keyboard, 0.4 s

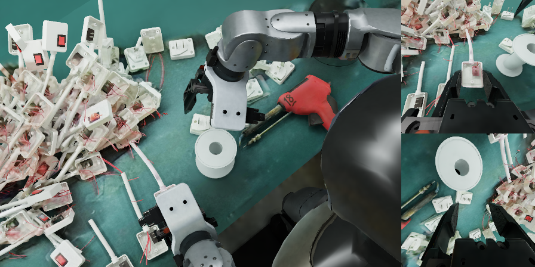R 1 696 283, -32 91 -24, -94 -34 -1, 54. L -54 722 143, -38 63 68, 88 3 47, 35. Camera 770, -1 94 33, 100 1 0

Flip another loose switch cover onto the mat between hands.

R> a1 f6 s2 e3 l5 L> f3 q1 x7
